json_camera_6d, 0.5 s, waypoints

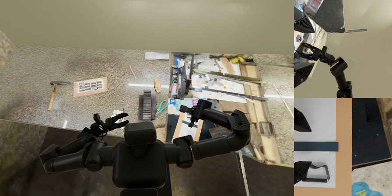R 360 200 1286, 1 47 88, 37 -82 44, 61. L -140 143 1124, 94 -34 -6, 18 63 -75, 62. Camera 1289, -2 -47 -88
{"right": {"position": [0.360, 0.200, 1.286], "rotation": [-0.928, -0.322, 0.188, 0.373, -0.819, 0.436], "gripper": 0.061}, "left": {"position": [-0.140, 0.143, 1.124], "rotation": [-0.295, -0.693, -0.658, 0.182, 0.635, -0.751], "gripper": 0.062}}

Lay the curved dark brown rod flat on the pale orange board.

{"right": {"position": [0.360, 0.198, 1.284], "rotation": [-0.928, -0.322, 0.187, 0.372, -0.821, 0.434], "gripper": 0.062}, "left": {"position": [-0.185, 0.179, 1.183], "rotation": [0.130, -0.592, -0.795, 0.132, 0.805, -0.578], "gripper": 0.062}}
